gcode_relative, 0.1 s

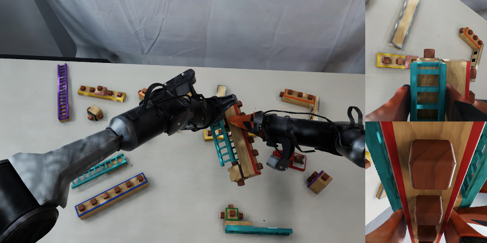R 376 -132 179, 38 83 -41, -27 52 81, 31. L 388 -64 198, 51 -43 -74, 12 -82 56, 31. Camera -7 -9 758, 55 3 -83, 5 -100 0

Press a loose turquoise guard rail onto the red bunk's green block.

T1 G91 G1 X0.0 Y0.0 Z0.0 A0.0 B0.0 C0.0 S0.0
T2 G91 G1 X-0.3 Y-0.4 Z0.0 A0.0 B0.0 C0.0 S0.0
